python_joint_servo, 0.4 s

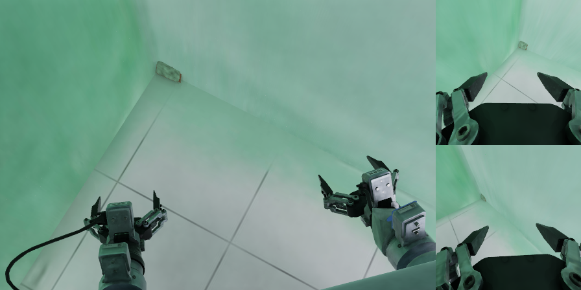R joints -114 72 29 122 13 -14 3, 302 -222 236, 81 11 -58, 14 -99 1, 101. L joints 103 -75 -23 -118 -10 22 -8, 347 191 216, 80 -8 -60, -11 -99 -2, 101. Camera 116 67 1201, 28 -7 -96, -23 -97 0
right.servo_j([-1.989, 1.255, 0.498, 2.134, 0.223, -0.240, 0.049])
right.gripper.move(0.101)
left.servo_j([1.805, -1.304, -0.394, -2.065, -0.182, 0.378, -0.144])
left.gripper.move(0.101)

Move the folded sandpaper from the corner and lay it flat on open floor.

left.servo_j([1.628, -1.329, -0.290, -1.949, -0.230, 0.446, -0.258])
